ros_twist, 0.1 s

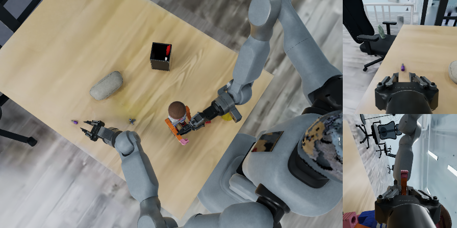R 340 93 217, 36 93 0, 15 -6 99, 16. L 742 283 33, 85 16 -51, 19 -98 0, 29. Camera 251 250 1356, 14 -18 -97, -82 -57 -1

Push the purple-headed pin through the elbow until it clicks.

right_twist: {linear: {x: 0.000, y: 0.000, z: 0.000}, angular: {x: 0.00, y: 0.00, z: 0.00}}
right_gripper: {position: 0.000}
left_twist: {linear: {x: 0.000, y: 0.000, z: 0.000}, angular: {x: 0.00, y: 0.00, z: 0.00}}
left_gripper: {position: 0.030}
